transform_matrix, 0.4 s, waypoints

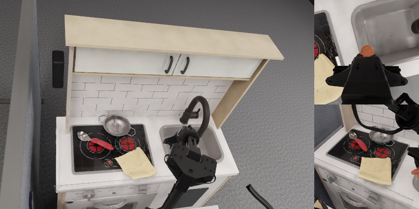R 285 -150 65, 30 -8 -95, -22 -98 1, 17. Camera -206 243 885, 61 -32 -73, -19 -95 26
matrix: 0.927 -0.218 0.304 0.285 -0.202 -0.976 -0.082 -0.150 0.315 0.015 -0.949 0.065; gripper: 0.017

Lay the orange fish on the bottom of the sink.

matrix: 0.894 -0.314 0.321 0.301 -0.292 -0.949 -0.115 -0.196 0.341 0.009 -0.940 0.025; gripper: 0.000
